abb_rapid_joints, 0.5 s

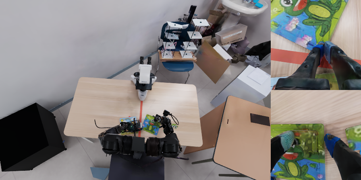R joints 7 23 -20 73 49 -28 -49, 276 -172 19, 28 10 -96, -38 -90 -21, 52. L joints -16 -23 62 60 -1 -31 -11, 193 -23 15, 9 -79 -61, -99 -12 1, 0. Camera -101 25 1319, 46 3 -89, 7 -100 1
T_ROB_R: MoveAbsJ [7.3,22.6,-19.7,72.7,48.8,-28.2,-48.8], vmax, fine, tool0;
T_ROB_R: g_MoveTo 52.3;
T_ROB_L: MoveAbsJ [-16.2,-23.3,61.8,59.6,-0.9,-31.4,-11.2], vmax, fine, tool0;
T_ROB_L: g_MoveTo 0.0;

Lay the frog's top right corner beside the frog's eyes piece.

T_ROB_R: MoveAbsJ [9.2,18.4,-20.0,71.3,41.4,-35.7,-51.3], vmax, fine, tool0;
T_ROB_R: g_MoveTo 67.6;
T_ROB_L: MoveAbsJ [-16.2,-23.4,61.9,59.9,-1.1,-31.6,-10.1], vmax, fine, tool0;
